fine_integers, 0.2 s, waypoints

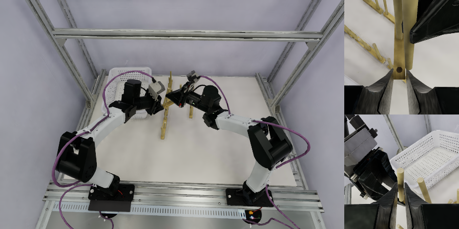R 372 62 271, 45 89 9, 85 -39 -36, 8. L 363 100 196, 51 -72 -47, -81 -58 1, 18. Camera -181 15 928, 56 3 -83, 4 -100 -1
37160,6224,27102,-15256,-5801,-13243,805,36348,9971,19557,20900,-10619,12529,1756

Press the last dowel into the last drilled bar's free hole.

37587,6840,26510,-15917,-4947,-13675,0,36294,9939,19499,20909,-10603,12560,0
